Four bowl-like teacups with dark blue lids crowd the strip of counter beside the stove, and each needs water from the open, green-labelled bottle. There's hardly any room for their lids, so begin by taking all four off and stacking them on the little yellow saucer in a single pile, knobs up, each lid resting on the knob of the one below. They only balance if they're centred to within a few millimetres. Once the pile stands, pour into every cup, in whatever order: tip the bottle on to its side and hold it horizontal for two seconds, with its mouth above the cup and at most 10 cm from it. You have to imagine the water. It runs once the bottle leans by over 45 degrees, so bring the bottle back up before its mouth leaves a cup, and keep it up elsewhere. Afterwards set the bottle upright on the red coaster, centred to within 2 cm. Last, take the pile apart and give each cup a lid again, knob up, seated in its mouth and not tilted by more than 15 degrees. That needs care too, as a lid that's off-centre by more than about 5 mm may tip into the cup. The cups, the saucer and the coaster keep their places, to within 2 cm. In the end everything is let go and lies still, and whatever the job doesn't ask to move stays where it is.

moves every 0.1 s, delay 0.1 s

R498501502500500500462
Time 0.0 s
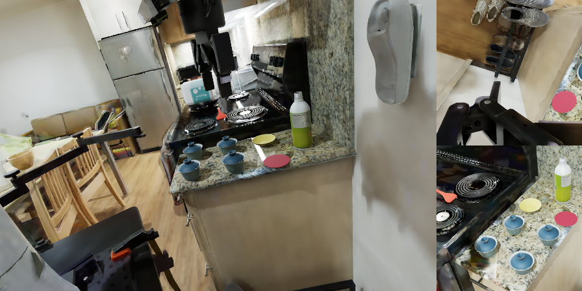C522 R497523366496600504465494594088e402420305

R497503504500500500462
R492507512500499500465
R488511519500499499475
R480520532500497498484
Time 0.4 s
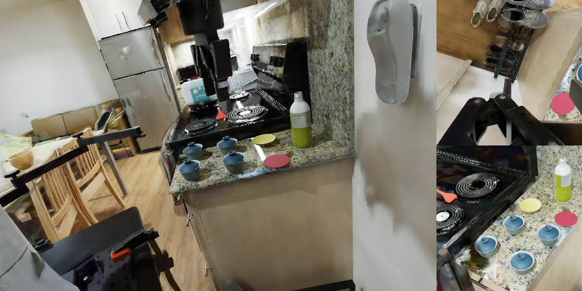C522 R496524368495600504464495593057e402420306

R474527541501496497493
R464537554501494496500
R458544563502493496500
R454548568501492496500
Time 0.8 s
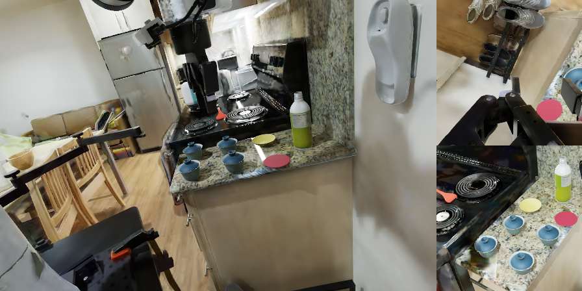C522 R486533381499600503458496590050e404420309

R453551570501491496500
R454552570501491496500
R456553569501491496500
R458555568501491496500
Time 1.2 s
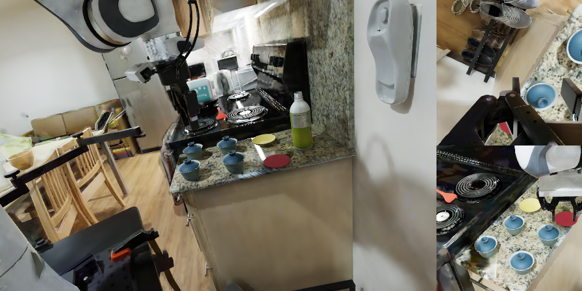C522 R470548402502600504448498586050e410421318

R460555569501491496500
R465552566501492497500
R469548563501493497500
R479540552501495498500
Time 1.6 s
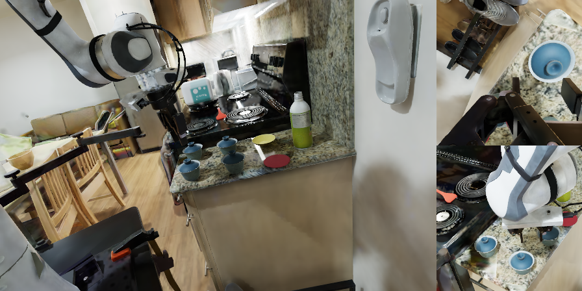C522 R457563419507600505440500580050e419424330

R485533542501497499500
R494522529
R501513519
R505505512
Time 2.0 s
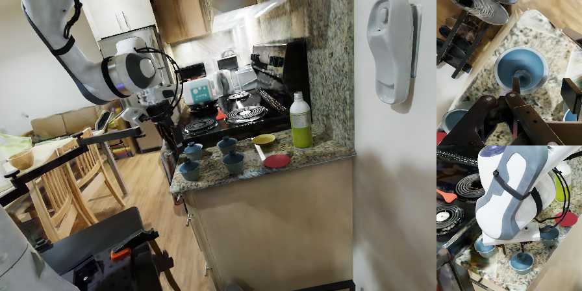C522 R451571427506600505438500578050e425429339

R506501509
R506499507
R505499506
R504499506
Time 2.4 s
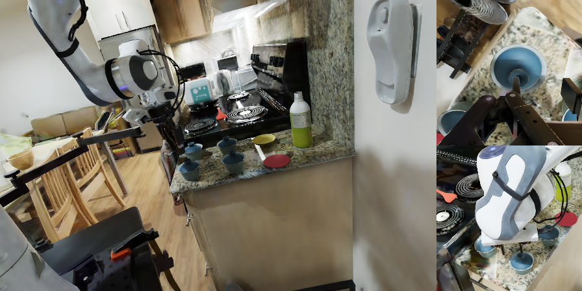C522 R452572428506600505438500579050e427430341

R503500505
R502500504
R501501502
hold
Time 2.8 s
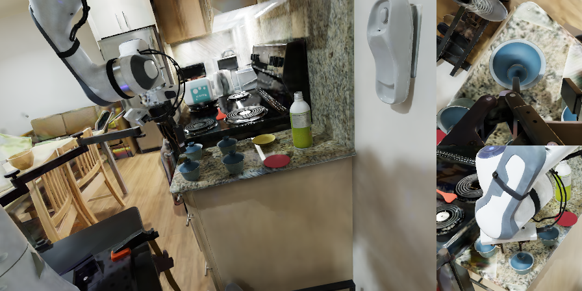C522 R453572429507600506438500579050e427430341

hold
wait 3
R503503497
R505507494
R510514488
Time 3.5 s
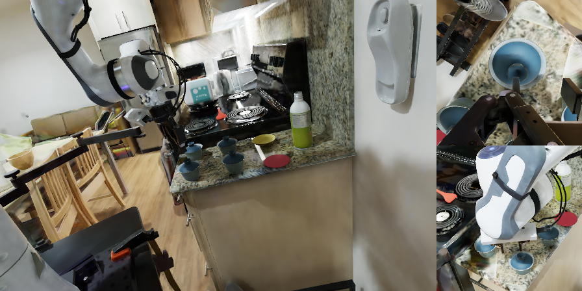C522 R453572429508600506438500579050e428430342

R513521483
R510523484
R506522487
R501517492
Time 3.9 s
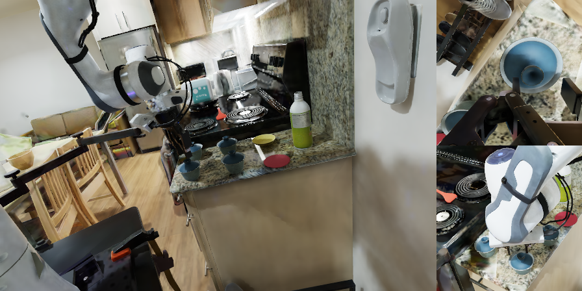C522 R457578426508600506438500579050e430432344

R499512495
R498507496
R498504497
R498502497
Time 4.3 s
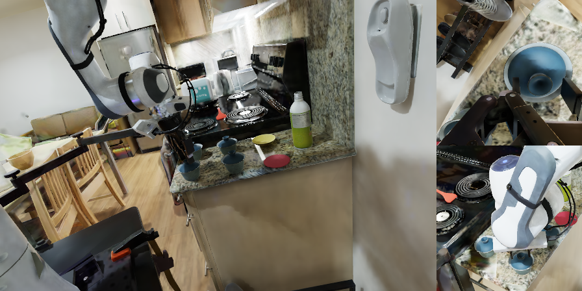C522 R457581426507600506438500579050e432433345

R498501497
R499500497
R499500497
R499500497
R499500497
R498500497
R498500497
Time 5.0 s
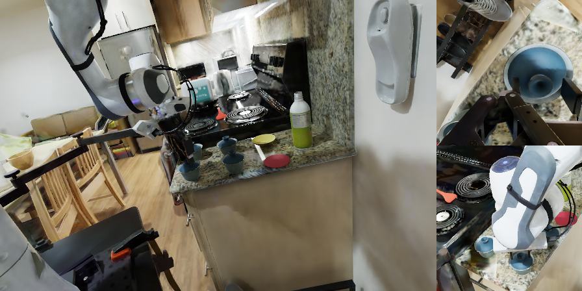C522 R457582425507600506438500579050e432434345

R499500498
hold
hold
hold
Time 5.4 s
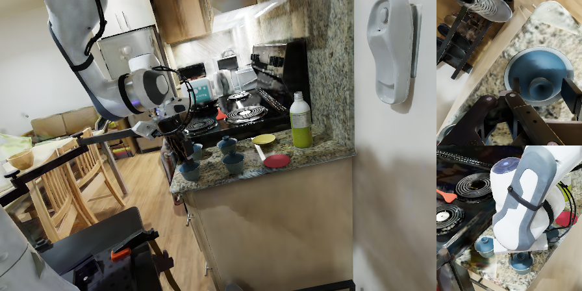C522 R457582425507600506438500579050e432433345

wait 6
R500498499499500500460
R500499499499500500460
R500499499499500500460
R500500499499500500463
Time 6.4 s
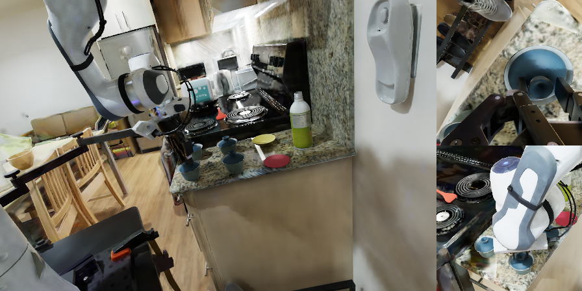C522 R457581425507600506438500579028e432433345

R500500498499500500472
R500500498499500500473
R500497498499500500473
R500494498
R504487501
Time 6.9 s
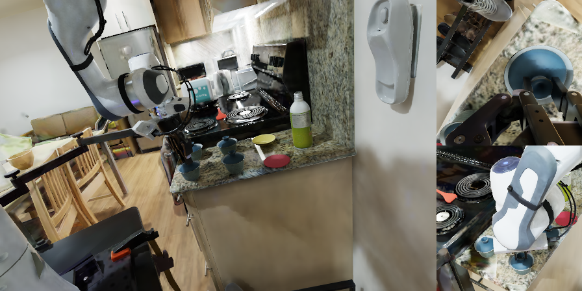C522 R457581425508600506438500579027e431433345

R508481504
R524477513
R539476522
R561478534
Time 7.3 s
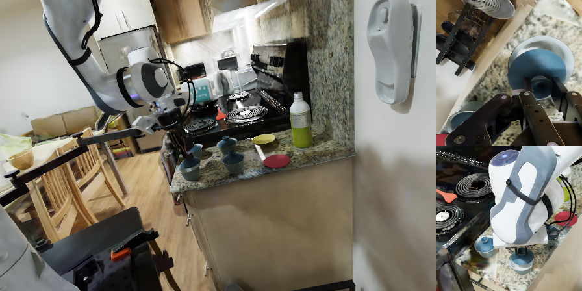C522 R462576426509599505439501579027e431432343

R576481543
R585488551500498503490
R588497556500498504490
R590507559500499504490
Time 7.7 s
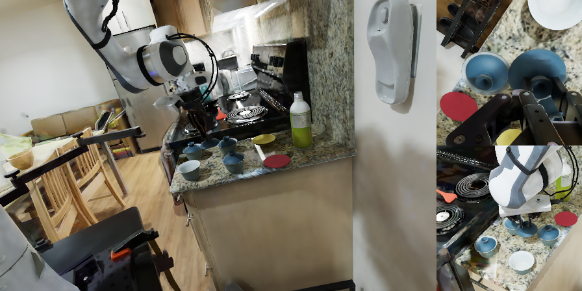C522 R484566436511599505439503579027e437436345

R591514561500499505490
R591525562500499505490
R591533562501498505490
R579547555501499504490
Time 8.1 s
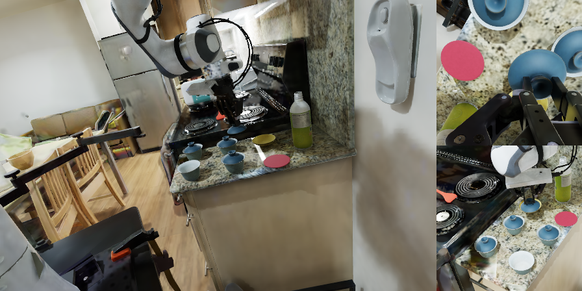C522 R509566450511599504439504579027e448450354

R567557548502499504490
R546560537502499504490
R530556528501499504490
R517541520501499503490
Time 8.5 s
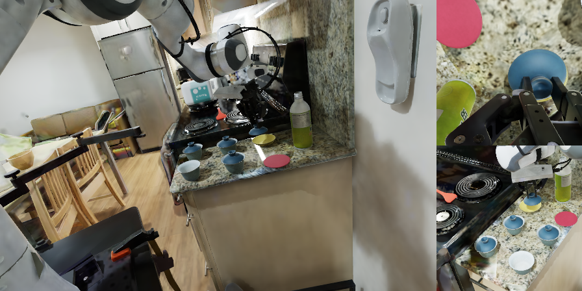C522 R525580459510599504439503579027e457468362

R510527515501498503490
R507515511
R505509508
R504508506
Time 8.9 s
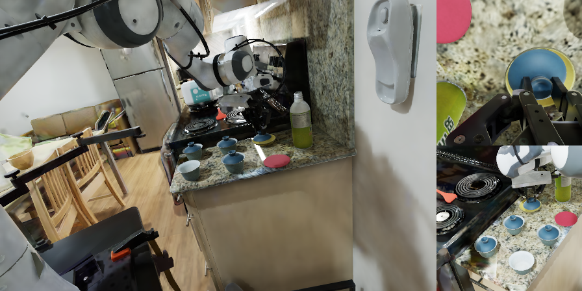C522 R526584461509599504439502579027e459476365

R503509504
R503510504
R502511503
R503510503
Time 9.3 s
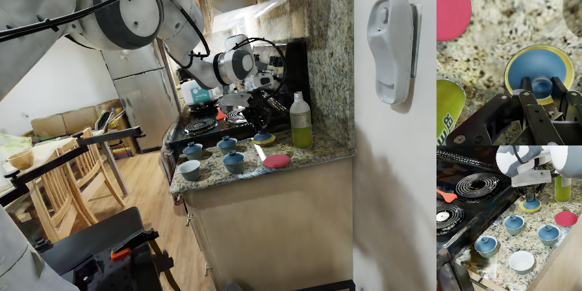C522 R526585462508600504438502578027e459477366

R503507503
R503502502
R502499501
R501497500
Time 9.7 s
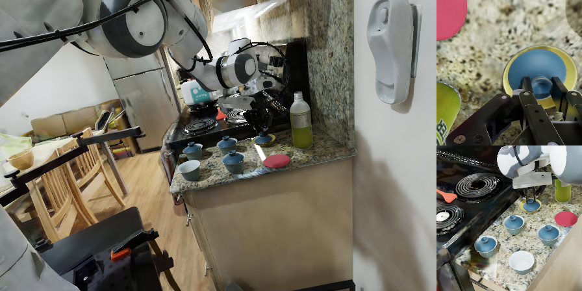C522 R527587463507600505438500578027e460480366

R499497500
R499498499
R498499499
R498499499
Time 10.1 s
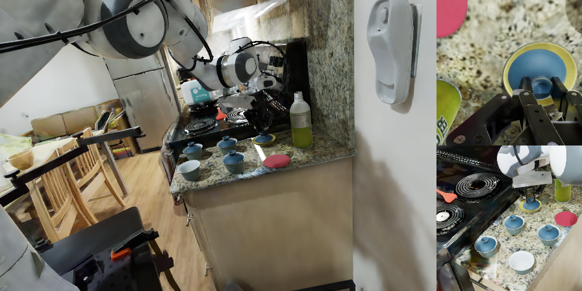C522 R527587463507600505437500578027e460480366

R498499499
R498499499
R499499498
R499499498
R499499498
R500503501
R501506504
R502508505
R503510506
R504510506
R504510505
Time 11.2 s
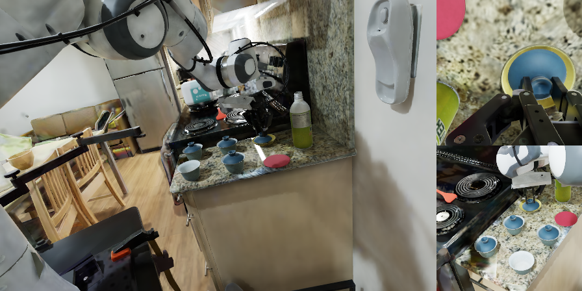C522 R527588463506600505437500578027e459481367

R505508505
R505506505
R505505505
R504504505
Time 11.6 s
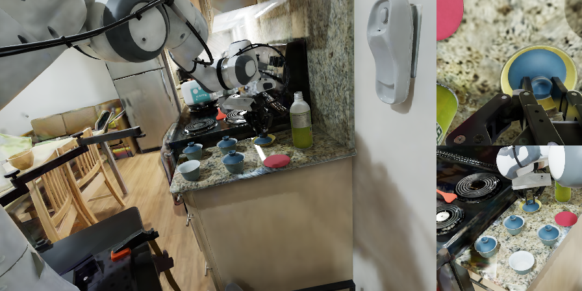C522 R527589463506600505437500578027e460482367

R504504505
R504504504
R503503503
R502502502
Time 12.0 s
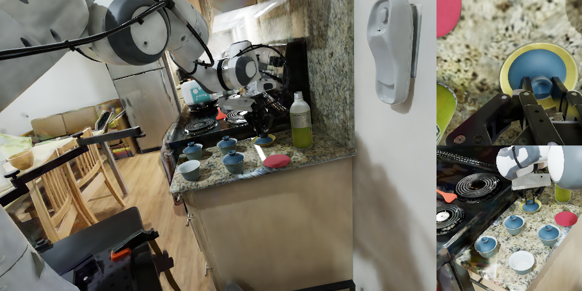C522 R528589464507600505438500578027e460484367

hold
hold
hold
R499501499
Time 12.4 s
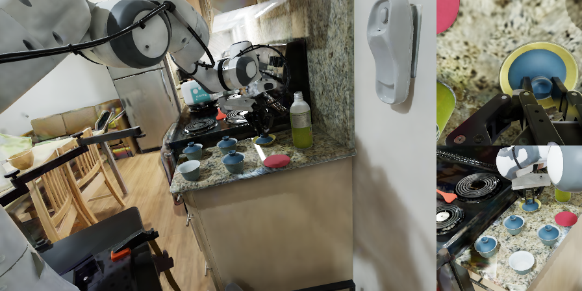C522 R528589465507600505438500578027e460485368

R499501499
R499501499
R499501499
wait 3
R499501499500500500523
R499501499500500500523
R499501499500500500523
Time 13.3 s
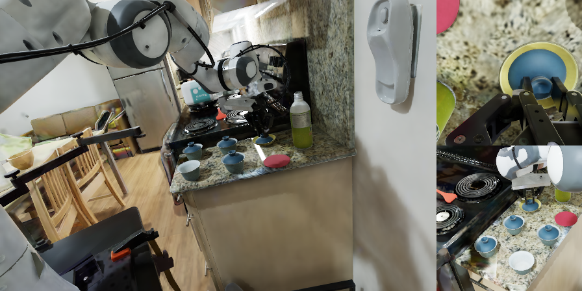C522 R528590464507600505438500578035e460485368

R499500499500500500515
R500497500500500499506
R501496501
R501493501
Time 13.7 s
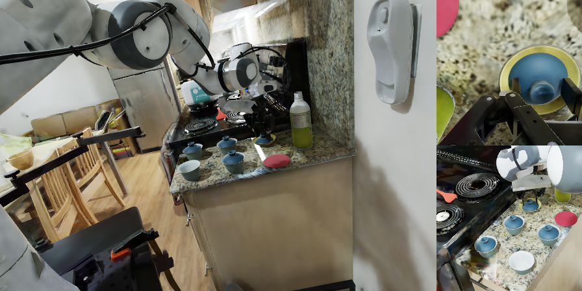C522 R527591464507600505438501578050e460485368

R501490501
R499481501
R496473501
R480464504
R463458505
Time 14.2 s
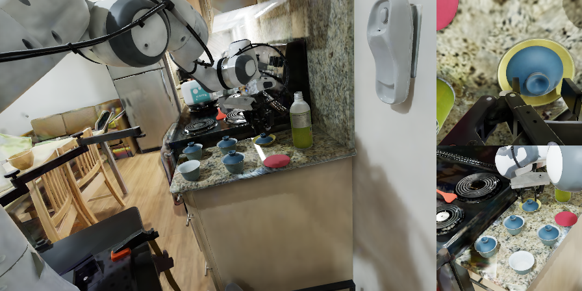C522 R528586466508599506437500578050e458481368

R439455506
R422453506
R410456501499499501500
R404461496499496501500
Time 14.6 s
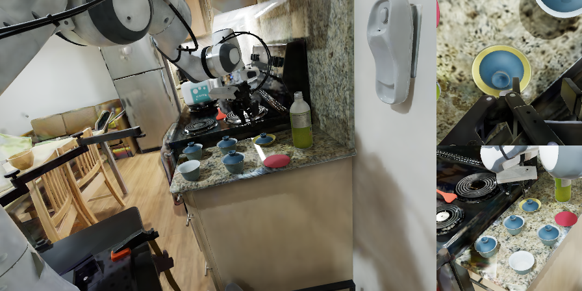C522 R510574472508600506436500577050e452470367

R403469488500488500500
R403476481500482500500
R405490473500477499500
R407499467501472498500
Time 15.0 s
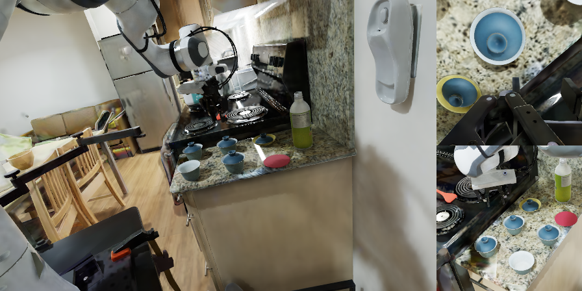C522 R481567472505600507426499567050e443455364

R421515466501470497500
R435527467502468497500
R457532474502469497500
R474533481502469498500
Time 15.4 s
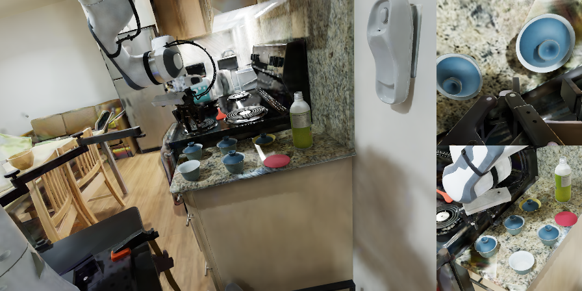C522 R460574465503600508410499543050e438448361

R487525489502475498500
R494518496503480499500
R497511501503487499500
R497506504503492500500
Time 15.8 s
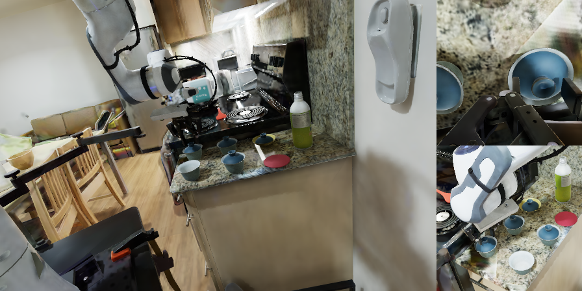C522 R457581461503600508403501525050e439448361

R497502505503495500500
R496500505503496500500
R496499505503497499500
R497499505502497499500
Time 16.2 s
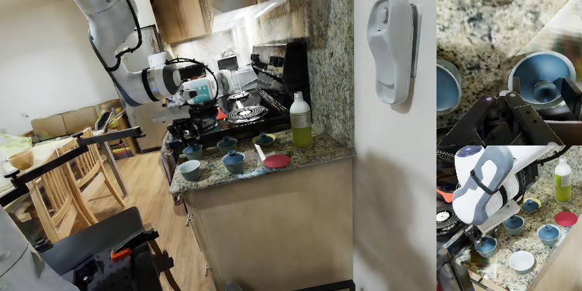C522 R457582461502600509403500523050e439449361

R497499504502497500500
R497500503
R498500502
hold
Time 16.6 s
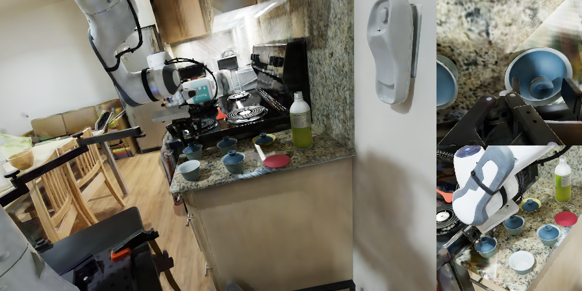C522 R456581462502599510402500521050e440449361

hold
hold
hold
hold
R500500500500500499460
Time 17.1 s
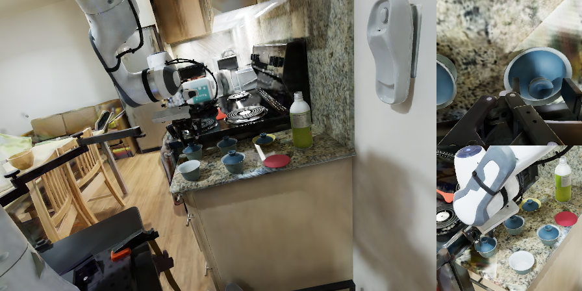C522 R456581462502599511402500520050e440449361

R500500500500500499460
R500500500500500500460
R500500500500501500463
R500500500500501500472
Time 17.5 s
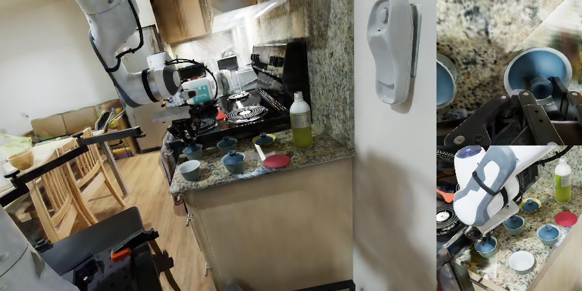C522 R456582462502599511402500520027e440449361

R500500500500501500473
R500497500500501500473
R500494500500501500473
R502484500
R505475500
R522467500
R538462498
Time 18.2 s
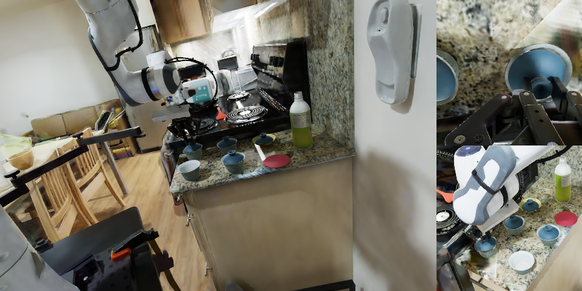C522 R458578463503599512402500520027e441448359

R559465497
R573470497
R580479499
R581486502498499502490
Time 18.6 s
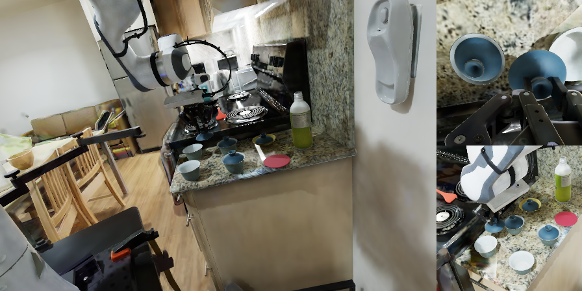C522 R478569462505599512402502521027e444448356

R581496506498499503490
R581503508499499503490
R582512510499499504490
R582517511499499504490
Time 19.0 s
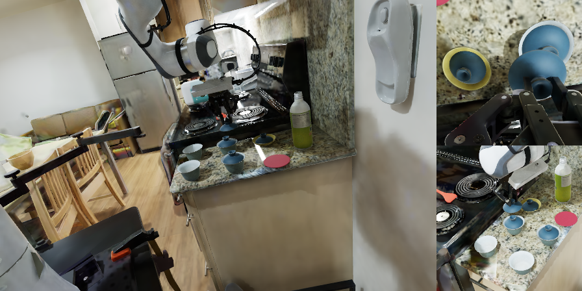C522 R503567461506599512402503521027e452454356

R576526512499499504490
R569533513500499504490
R549536513500499504490
R532536512500499503490
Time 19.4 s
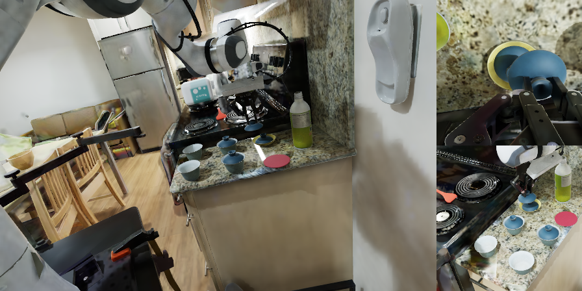C522 R524575461505599511402503521027e460467359

R517527511500499503490
R508516510
R504505508
R502498507
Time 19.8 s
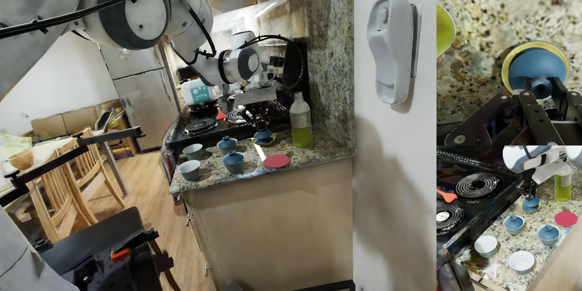C522 R528583463504599512402501521027e463476361

R501496505
R500497503
R500498502
R500499502
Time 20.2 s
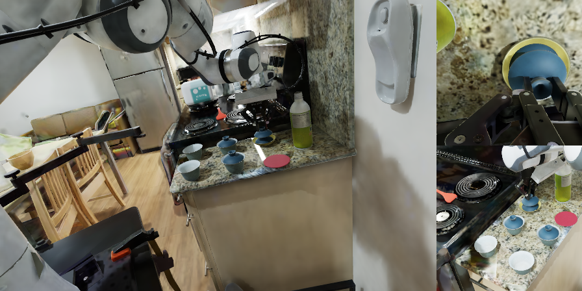C522 R528582464503599511402501520027e463478362

R501500502
hold
hold
hold
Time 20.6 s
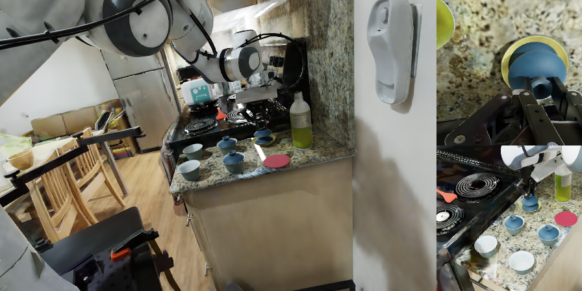C522 R528582464502599511402500520027e463479362

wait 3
R499502499
R499506498
R498508498
R498510498
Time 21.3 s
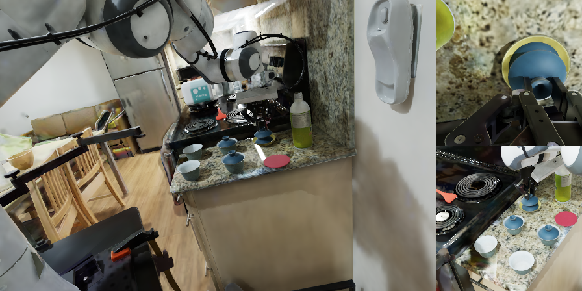C522 R528583464502599511402500520027e463479363

R499508499
R499506500
R500504501
R500502502
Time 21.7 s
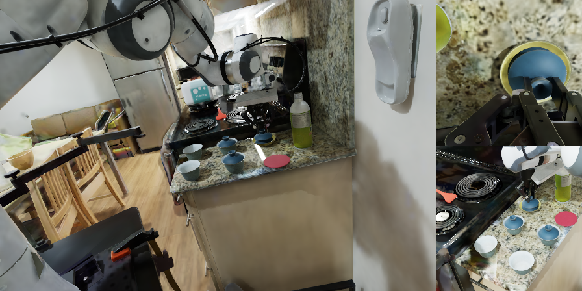C522 R527585463502599510402500520027e463480363

R501501502
R501501502
R501501502
R501501502
R501501502
hold
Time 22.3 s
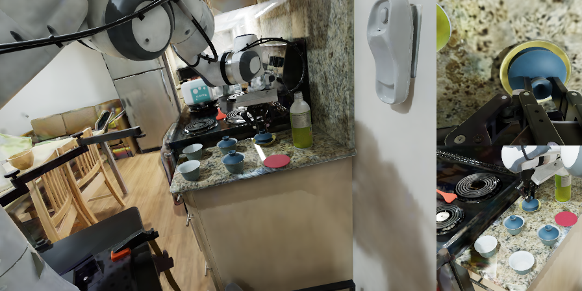C522 R528585464502599511402500520027e463480363

hold
hold
hold
hold
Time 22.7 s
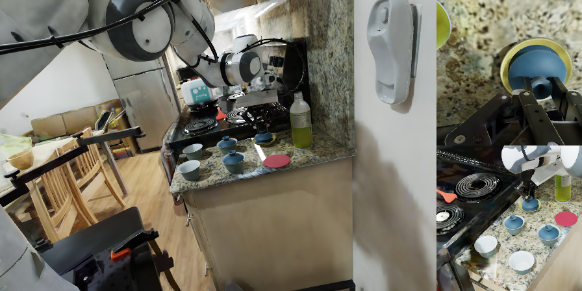C522 R528585464502599511402500520027e463481363

hold
R499500498500500500523
R499500498500500500523
R499500498500500500523
R500499498499500500515
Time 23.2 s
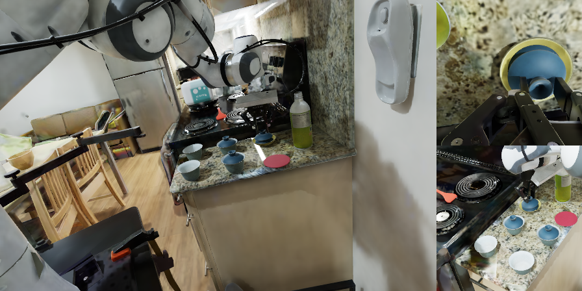C522 R528586464502599512402500520044e463481363

R500499498499500500506
R500498498
R500495498
R500492498
R496484500
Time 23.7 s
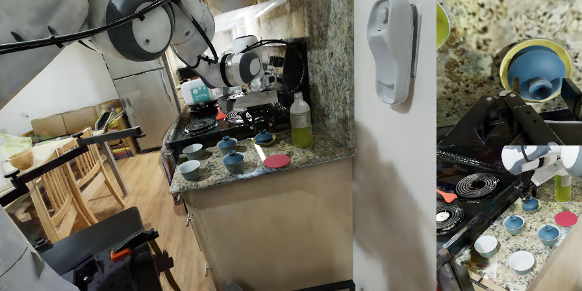C522 R528585464503599512402500520050e463480363

R491477501
R475468505
R459462508
R442458506
